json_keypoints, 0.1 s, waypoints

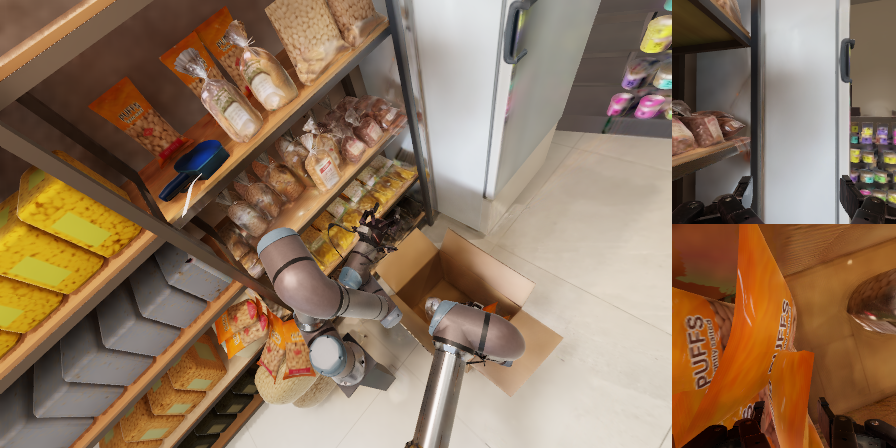R 500 47 225, 13 -6 -99, 39 92 0, 50. L 518 409 983, 97 26 0, 26 -97 0, 80. Camera 165 -101 1802, 18 60 -78, 67 -65 -35
{"right": {"points": [484.9, 53.7, 343.8, 486.6, 14.4, 225.1, 514.1, 79.2, 224.9]}, "left": {"points": [402.0, 378.1, 982.7, 530.8, 361.0, 983.3, 505.0, 457.3, 983.1]}}

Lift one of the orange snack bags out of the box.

{"right": {"points": [485.0, 54.3, 348.3, 486.8, 15.1, 229.6, 514.0, 79.9, 229.4]}, "left": {"points": [402.5, 377.9, 982.4, 531.4, 360.6, 982.9, 505.5, 457.4, 982.8]}}
